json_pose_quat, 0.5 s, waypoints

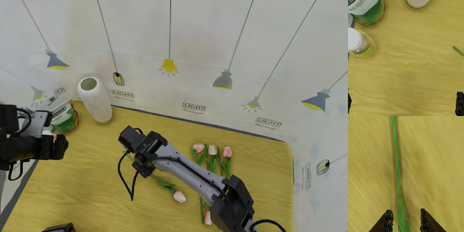R 266 74 102, 12 9 -99, 79 -61 4, 28. L 257 359 270, 46 0 -89, 1 -100 0, 94. Camera 25 -14 895, 50 1 -87, 7 -100 2
{"right": {"position": [0.266, 0.074, 0.102], "rotation": [0.012, -0.894, -0.443, -0.073], "gripper": 0.028}, "left": {"position": [0.257, 0.359, 0.270], "rotation": [0.001, 0.971, 0.005, 0.238], "gripper": 0.094}}

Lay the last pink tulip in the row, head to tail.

{"right": {"position": [0.255, 0.075, 0.087], "rotation": [0.019, -0.887, -0.459, -0.040]}, "left": {"position": [0.257, 0.358, 0.271], "rotation": [0.000, 0.972, 0.006, 0.236]}}
